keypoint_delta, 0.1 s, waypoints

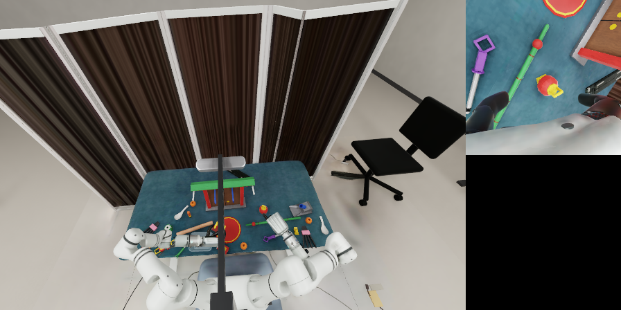R 178 1053 451, -26 85 46, -57 -52 64, 80, tips -1 83 130, -8 150 138, -14 82 80, -29 82 69, -48 84 66. L -125 1079 419, 18 43 88, 90 29 -33, 65, tips -2 85 124, 12 141 140, 14 82 76, 29 81 63, 47 85 58. Camera 1255, -3 73 69, 100 4 0

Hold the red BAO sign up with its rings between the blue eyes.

R500500500505503497497498503t500502499i500499500 L510522479479465516571474493t500499501i500499500
